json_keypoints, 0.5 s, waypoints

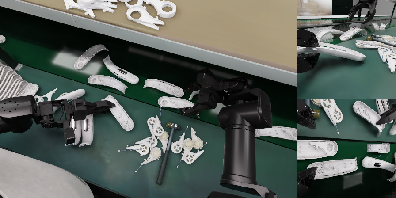R 473 -236 68, 0 64 -77, 100 0 1, 85. L 360 37 42, 53 -72 -45, -35 29 -89, 10. Camera 146 -204 759, 38 13 -91, 33 -95 0
{"right": {"points": [472.4, -313.5, 160.3, 420.4, -236.5, 68.0, 525.0, -236.3, 68.6]}, "left": {"points": [295.4, 123.4, 95.5, 354.2, 41.9, 28.3, 364.8, 33.1, 54.8]}}

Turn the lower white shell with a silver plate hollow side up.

{"right": {"points": [472.0, -313.9, 160.1, 419.4, -236.7, 68.3, 524.4, -236.1, 68.6]}, "left": {"points": [297.0, 121.9, 95.9, 349.4, 44.4, 14.9, 371.0, 26.7, 68.1]}}
